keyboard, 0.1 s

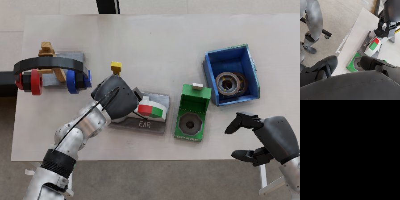R 173 878 225, -81 58 -2, -32 -42 85, 37, tips -26 63 129, -27 109 126, -56 47 56. L -77 946 331, -14 95 27, 88 -1 47, 43, tips 12 52 126, 11 102 132, 44 34 51. Camera 1029, 0 94 34, 100 0 0

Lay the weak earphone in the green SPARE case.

R> z6 L> s1 x18
